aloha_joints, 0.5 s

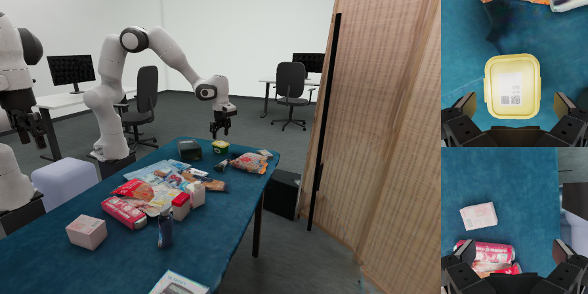R joints -1 -42 0 -153 1 112 46, 331 -255 313, 2 2 -100, -100 4 -2, 85. L joints 19 22 13 -119 -8 141 8, 499 564 102, 0 0 -100, -27 -96 0, 85. Camera 1093 -567 568, -43 82 -38, 88 47 0
[0.340, 0.388, 0.232, -2.075, -0.136, 2.452, 0.146, 1.00, -0.016, -0.731, -0.007, -2.671, 0.015, 1.963, 0.797, 1.00]

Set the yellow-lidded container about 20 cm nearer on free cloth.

[0.347, 0.406, 0.226, -2.060, -0.142, 2.449, 0.141, 1.00, -0.016, -0.731, -0.007, -2.671, 0.015, 1.963, 0.797, 1.00]
